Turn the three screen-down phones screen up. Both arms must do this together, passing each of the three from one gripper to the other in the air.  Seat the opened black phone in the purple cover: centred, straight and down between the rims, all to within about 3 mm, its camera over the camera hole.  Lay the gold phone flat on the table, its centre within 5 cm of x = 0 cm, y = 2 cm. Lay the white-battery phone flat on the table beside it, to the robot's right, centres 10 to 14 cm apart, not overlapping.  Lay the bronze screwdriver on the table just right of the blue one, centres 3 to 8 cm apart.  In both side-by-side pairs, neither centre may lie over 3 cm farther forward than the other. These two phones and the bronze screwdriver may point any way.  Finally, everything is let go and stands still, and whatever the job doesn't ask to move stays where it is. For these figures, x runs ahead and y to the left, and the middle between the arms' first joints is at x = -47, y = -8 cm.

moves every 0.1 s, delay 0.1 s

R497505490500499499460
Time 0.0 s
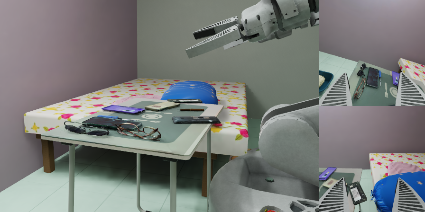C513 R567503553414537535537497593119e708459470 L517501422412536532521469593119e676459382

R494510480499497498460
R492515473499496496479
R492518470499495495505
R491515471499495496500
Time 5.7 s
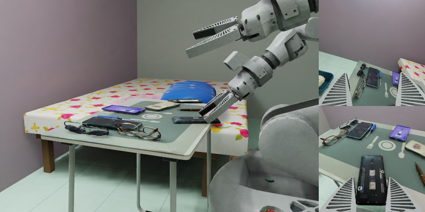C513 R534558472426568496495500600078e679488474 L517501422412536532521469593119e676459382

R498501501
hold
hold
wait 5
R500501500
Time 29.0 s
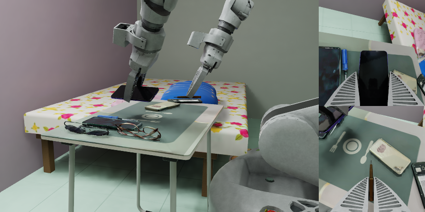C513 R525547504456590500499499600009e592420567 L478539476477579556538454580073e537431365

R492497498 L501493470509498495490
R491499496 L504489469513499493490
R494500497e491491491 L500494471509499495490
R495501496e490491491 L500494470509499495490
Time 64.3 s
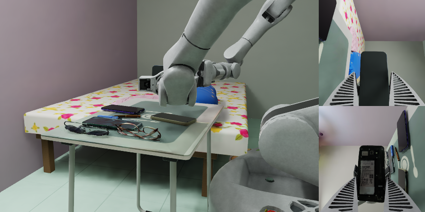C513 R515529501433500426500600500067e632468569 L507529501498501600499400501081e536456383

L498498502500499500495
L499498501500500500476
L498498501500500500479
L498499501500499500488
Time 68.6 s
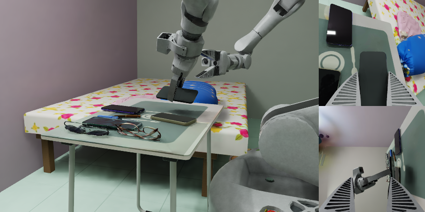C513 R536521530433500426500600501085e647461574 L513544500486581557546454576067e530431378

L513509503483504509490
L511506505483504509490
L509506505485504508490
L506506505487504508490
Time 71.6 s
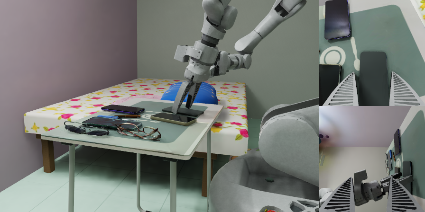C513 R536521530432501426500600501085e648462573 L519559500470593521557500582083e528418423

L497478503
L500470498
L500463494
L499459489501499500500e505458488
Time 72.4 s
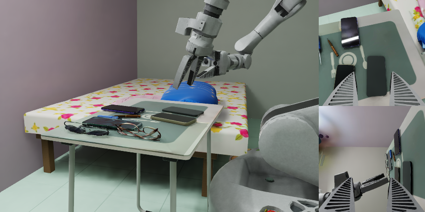C513 R536521530432501426500600501085e648462573 L519535496469592523557499582083e530396418

L500496494e504489501
L502501496e503493505
L501501498
L501502498
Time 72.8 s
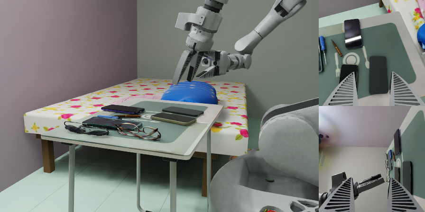C513 R536521530432501426500600501085e648462573 L518532494469592522557499582083e531393417

L501502498
L501501498
hold
hold
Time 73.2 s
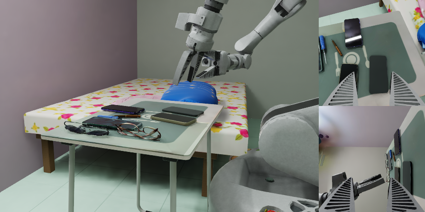C513 R536521530432501426500600501085e648462573 L518533494469593522557500582083e531392417

hold
hold
hold
hold
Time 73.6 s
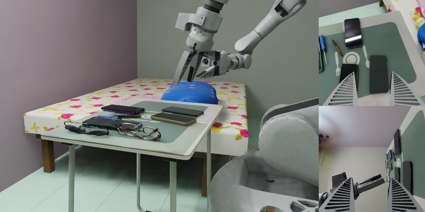C513 R536521530432501426500600501085e648462573 L519533494469593522557500582083e532392417

hold
hold
hold
hold
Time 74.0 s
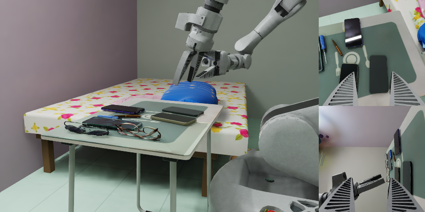C513 R536521530432501426500600501085e648462573 L519533494469593522557500582083e532392417

hold
hold
hold
hold
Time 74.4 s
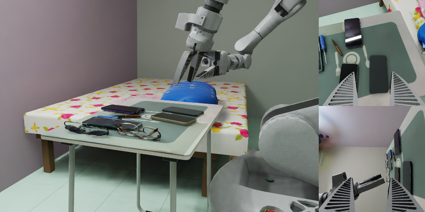C513 R536521530432501426500600501085e648462573 L519533494469593522557500582083e532392417

done
